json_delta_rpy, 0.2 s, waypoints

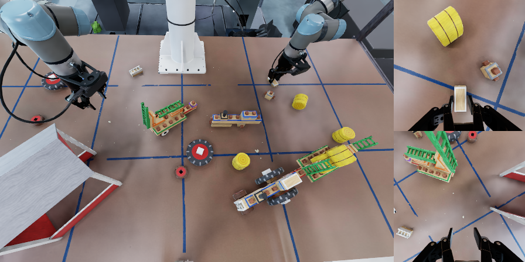R 423 -320 172, 0 0 -100, 86 -51 0, 55. L 191 503 24, 0 0 -100, 35 -94 0, 42. Camera 803 5 700, -42 7 -90, 6 100 5

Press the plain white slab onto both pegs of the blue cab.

{"right": {"position": {"x": -0.1, "y": -0.5, "z": -0.8}, "rotation": {"roll": 0.1, "pitch": 0.0, "yaw": -0.1}}, "left": {"position": {"x": -0.2, "y": 0.1, "z": -9.5}, "rotation": {"roll": -0.5, "pitch": -0.1, "yaw": -0.4}, "grip": 0.28}}
